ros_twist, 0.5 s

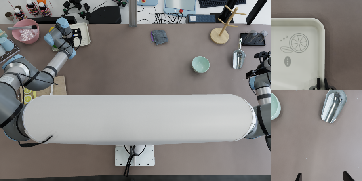R 413 -793 209, 2 5 -100, 18 -98 -4, 88. L 765 480 23, 0 0 -100, -98 -21 0, 11. Camera -187 21 1591, 35 -2 -94, -2 -100 1

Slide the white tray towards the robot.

right_twist: {linear: {x: 0.000, y: 0.000, z: 0.000}, angular: {x: 0.00, y: 0.00, z: 0.00}}
right_gripper: {position: 0.088}
left_twist: {linear: {x: -0.155, y: -0.122, z: 0.000}, angular: {x: 0.00, y: 0.00, z: 0.00}}
left_gripper: {position: 0.000}
